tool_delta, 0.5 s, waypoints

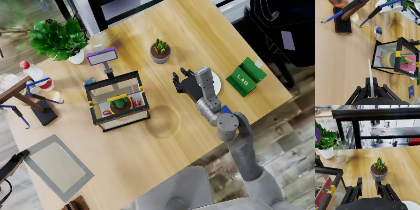R 75 730 357, -50 26 83, 86 0 52, 26. L -432 768 86, 18 69 70, 61 -64 47, 4. Camera 1025, 0 95 31, 100 0 0

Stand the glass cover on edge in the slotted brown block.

R500500500 L437463479540485515496
